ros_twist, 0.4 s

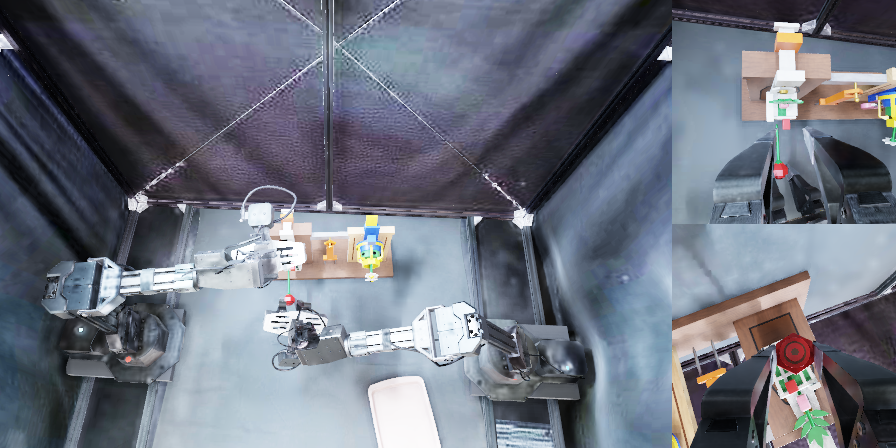R 104 89 115, 69 29 -67, -6 94 34, 26. L 170 106 298, 58 -4 -81, 11 -98 13, 20. Camera -240 -37 1267, 44 1 -90, 4 -100 1

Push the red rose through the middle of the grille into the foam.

right_twist: {linear: {x: 0.016, y: -0.010, z: -0.002}, angular: {x: -0.04, y: -0.05, z: -0.03}}
right_gripper: {position: 0.000}
left_twist: {linear: {x: 0.000, y: 0.000, z: 0.000}, angular: {x: 0.00, y: 0.00, z: 0.00}}
left_gripper: {position: 0.019}
